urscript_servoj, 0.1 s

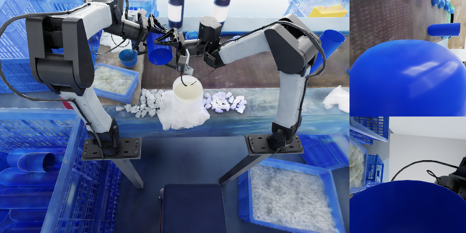R joints 41 115 66 49 -58 -96, 284 128 206, -16 99 -1, -8 0 100, 88. L joints -7 91 71 -40 56 -27, 341 128 210, 18 -85 -49, -3 -50 86, 88. Camera -245 108 665, 49 -5 -87, -4 -100 3
servoj([0.7152, 2.0157, 1.1469, 0.8488, -1.0082, -1.6684]) # right
rq_move(27) # right
servoj([-0.1224, 1.5937, 1.2431, -0.7006, 0.9708, -0.4716]) # left
rq_move(28) # left

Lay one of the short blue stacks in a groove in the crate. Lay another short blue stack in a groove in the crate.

servoj([0.7156, 2.0164, 1.1453, 0.8545, -1.0078, -1.6657]) # right
rq_move(0) # right
servoj([-0.1222, 1.5988, 1.2469, -0.7078, 0.9720, -0.4719]) # left
rq_move(67) # left
